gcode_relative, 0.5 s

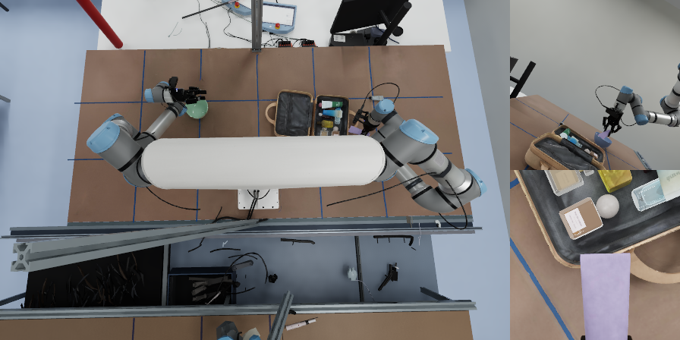R 299 -640 151, -7 -9 -99, 86 -51 -2, 34. L 499 298 296, -1 -100 0, -87 1 50, 57. Camera -175 29 1620, 18 0 -98, -3 -100 0

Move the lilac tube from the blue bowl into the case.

T1 G91 G1 X23.6 Y71.3 Z-0.9 A1.0 B-1.0 C13.0 S0.0
